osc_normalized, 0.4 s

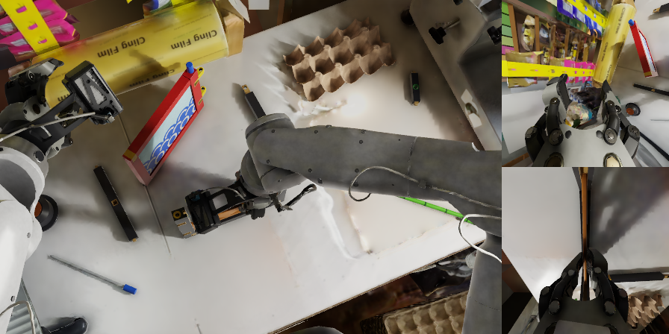R 431 -78 63, 0 25 -97, 100 -2 0, 7. L 600 114 396, 77 -39 -50, -60 -20 -77, 56. Camera 200 2 1063, 28 -12 -95, -39 -92 0

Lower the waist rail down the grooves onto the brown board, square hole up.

[0.000, -0.009, 0.049, -0.002, 0.002, 0.005, 0.65, 0.000, 0.000, 0.000, 0.000, 0.000, 0.000, 0.05]
